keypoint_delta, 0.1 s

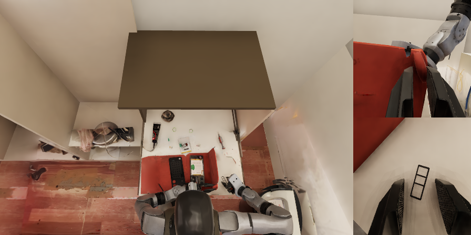R 267 1045 120, -49 70 53, 76 4 65, 32. L 182 948 79, 95 -29 10, 8 -8 -99, 12. Camera 1055, 1 90 43, 100 -1 0

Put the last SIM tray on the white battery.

R501504499504502501496502495 L499503499501506509503504486
